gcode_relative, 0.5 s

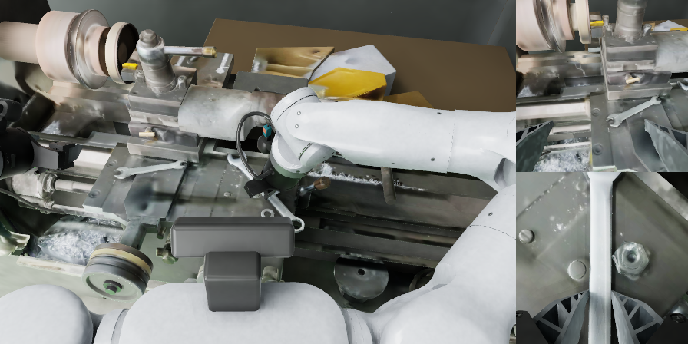R 385 -56 13, 26 17 -95, 55 -84 0, 19. L 350 301 177, 78 -20 -59, -26 -97 -1, 78. Camera -153 -14 676, 67 -2 -74, -1 -100 2

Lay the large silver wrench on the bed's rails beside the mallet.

T1 G91 G1 X-6.8 Y-4.5 Z21.7 A-0.2 B0.1 C-0.1 S0.0
